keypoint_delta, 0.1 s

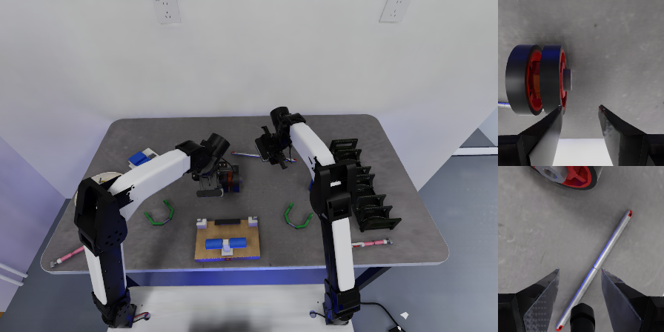R 65 688 634, -32 90 30, -39 -42 82, 39. L -128 670 528, -2 88 47, -100 0 -5, 36. Camera 815, 0 76 64, 100 0 0

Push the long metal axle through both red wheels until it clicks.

R514513509478497485491497500 L528508505505502499496502500
